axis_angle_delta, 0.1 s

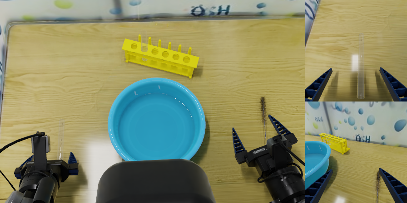R 339 -308 120, 92 28 -28, 30 -95 2, 101. L 294 241 56, 65 1 -76, 2 -100 1, 101. Camera 30 -24 1295, 32 -2 -95, -5 -100 0

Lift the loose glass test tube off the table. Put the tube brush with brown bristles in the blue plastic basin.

left position: -1.7 -0.9 -0.9; rotation: 0.04 0.87 -0.49 5.2
